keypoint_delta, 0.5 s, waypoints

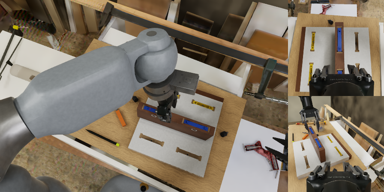R 353 589 92, -56 56 60, 73 0 68, 34. L 88 642 195, 26 96 -9, -33 0 -94, 50. Camera 1161, 0 93 37, 100 0 0

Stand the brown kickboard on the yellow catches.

R500500500496500497503500503 L506528496501500503498501494
